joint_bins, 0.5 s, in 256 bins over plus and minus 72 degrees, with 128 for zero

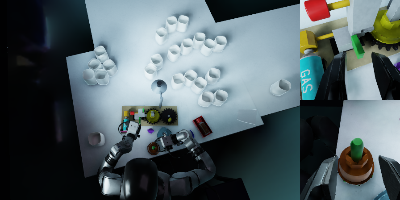R joints -25 -51 32 -5 23 -2 73, 176 -60 81, -27 81 -52, 95 31 -1, 49. L joints -19 27 -20 -32 -50 61 37, 305 56 69, 78 -27 -57, -33 -94 0, 30. Camera 77 -22 1150, 33 0 -94, -1 -100 0

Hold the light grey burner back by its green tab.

128 125 121 119 134 154 108 159 128 128 128 128 128 128 128 96
